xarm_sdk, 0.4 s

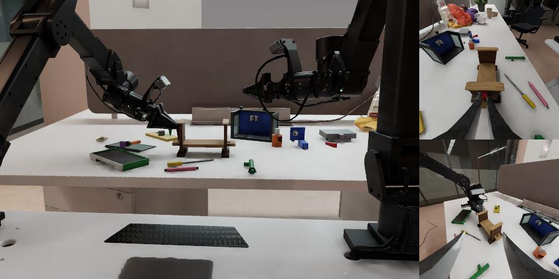R 378 -124 177, 53 84 -12, 84 -54 -6, 67. L 469 79 75, 2 -90 -44, -100 -2 0, 8. Camera -474 -85 264, 97 8 -23, 8 -100 0
right.set_servo_cartesian([377.7, -124.3, 177.2, -153.6, -82.1, 30.9])
right.set_gripper_position(654)
left.set_servo_cartesian([469.4, 79.1, 75.2, 179.9, -64.2, -88.7])
left.set_gripper_position(81)

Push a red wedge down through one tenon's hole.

right.set_servo_cartesian([377.6, -124.3, 177.1, -153.3, -82.0, 30.6])
right.set_gripper_position(667)
left.set_servo_cartesian([469.5, 78.5, 69.4, 179.6, -64.2, -88.5])
left.set_gripper_position(0)
